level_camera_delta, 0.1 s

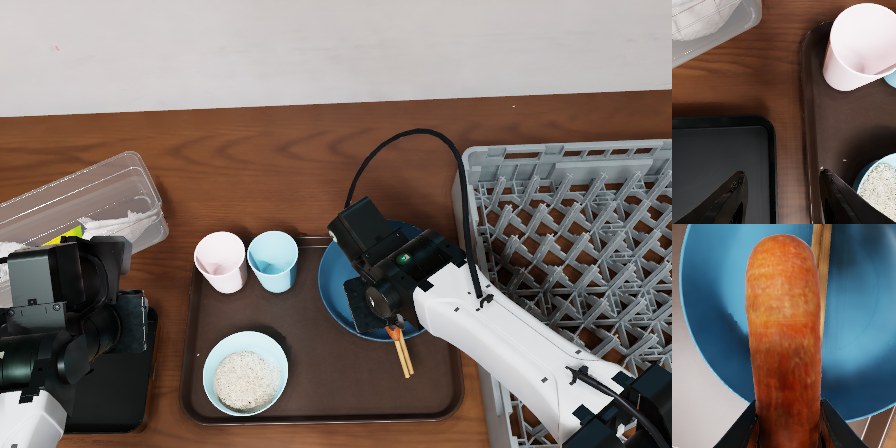R 47 758 309, -7 96 28, 96 -2 29, 24. L -274 699 282, 3 82 57, 100 -2 -2, 34. Camera 879, -2 87 50, 100 2 0

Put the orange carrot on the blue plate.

R523491540504507502496 L485503475506494502501
